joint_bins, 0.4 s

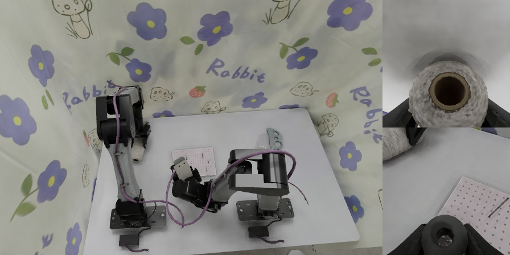R joints 81 103 25 36 43 30, 168 80 49, 76 42 -50, 50 -87 4, 32. L joints 2 129 89 -77 -4 8, 298 252 29, -47 6 -88, -13 -99 0, 51. Camera -149 37 898, 52 -2 -86, -6 -100 -1

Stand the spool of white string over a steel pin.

128 142 124 150 128 128 75 128 128 128 128 128 128 129
